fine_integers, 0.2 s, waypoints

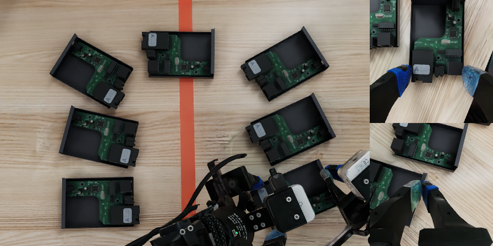R 198 -188 36, 55 46 -70, 64 -77 0, 0. L 152 -111 23, 24 -55 -80, -92 -38 -1, 58. Camera 152 -7 705, 17 1 -99, -1 -100 -1
19819,-18809,3588,-25140,-9189,-10609,0,15151,-11065,2332,22341,-15031,7540,5836

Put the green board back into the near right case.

19844,-18828,3591,-25144,-9190,-10618,0,15142,-11057,2330,22341,-15031,7540,7256
